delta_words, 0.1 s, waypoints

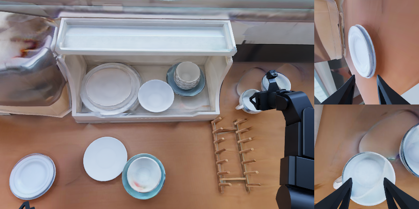R 443 700 326, -10 88 46, 98 0 21, 52. L -372 721 -66, -25 53 81, 16 85 -51, 35. Camera 782, 5 92 38, 100 -5 0

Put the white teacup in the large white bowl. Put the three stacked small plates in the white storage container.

R right 2 down 15 away 2 tipaway 0 open 2 L left 3 down 18 away 10 tipaway 0 open 1
